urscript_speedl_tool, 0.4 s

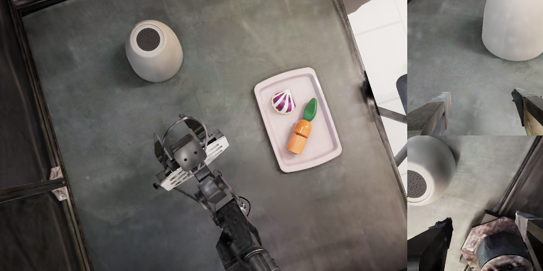R -186 521 310, 1 100 1, -67 0 74, 59. L -73 669 52, -52 44 73, 82 0 58, 60. Camera 745, 0 100 6, 100 0 0

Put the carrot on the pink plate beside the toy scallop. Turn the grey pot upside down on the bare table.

speedl(in_tool([0.000, 0.000, 0.000, 0.00, 0.00, 0.00]), a=5) # right
rq_move(20) # right
speedl(in_tool([0.014, 0.001, -0.026, -0.02, 0.04, 0.00]), a=5) # left
rq_move(20) # left
